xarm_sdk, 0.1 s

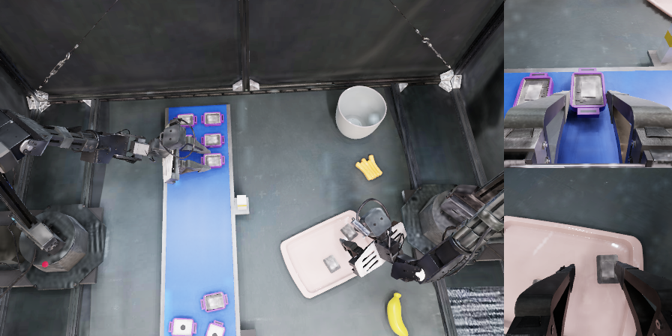R -19 -227 42, 55 45 -70, 58 -81 -7, 41. L 195 114 53, -1 -86 -51, -100 1 -1, 37. Camera -238 21 1019, 39 -2 -92, -6 -100 0
right.set_servo_cartesian([-19.2, -227.5, 41.8, -174.4, -45.2, 31.4])
right.set_gripper_position(551)
left.set_servo_cartesian([194.6, 114.3, 53.4, -179.3, -59.2, -91.4])
left.set_gripper_position(502)

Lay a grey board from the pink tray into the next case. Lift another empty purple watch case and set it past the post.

right.set_servo_cartesian([-13.1, -237.6, 34.1, -177.6, -46.7, 34.2])
right.set_gripper_position(562)
left.set_servo_cartesian([196.4, 116.4, 44.4, -180.2, -59.1, -89.9])
left.set_gripper_position(385)
